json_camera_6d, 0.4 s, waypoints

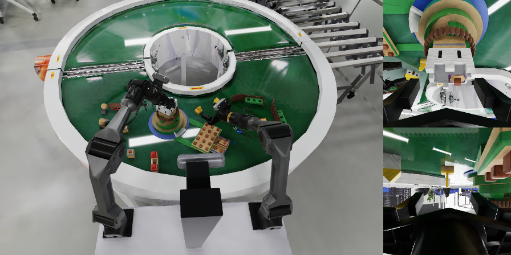R 93 -89 1093, -69 -30 66, -67 61 -43, 85. L -126 -118 965, 25 12 96, -86 -42 28, 85. Camera 920, 1 -57 -82
{"right": {"position": [0.093, -0.089, 1.093], "rotation": [0.277, 0.732, 0.622, -0.666, 0.613, -0.425], "gripper": 0.085}, "left": {"position": [-0.126, -0.118, 0.965], "rotation": [-0.439, 0.899, 0.003, -0.862, -0.422, 0.282], "gripper": 0.085}}

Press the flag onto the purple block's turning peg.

{"right": {"position": [0.093, -0.088, 1.093], "rotation": [0.275, 0.729, 0.627, -0.665, 0.615, -0.423], "gripper": 0.081}, "left": {"position": [-0.131, -0.118, 0.963], "rotation": [-0.438, 0.899, -0.018, -0.866, -0.417, 0.275], "gripper": 0.085}}
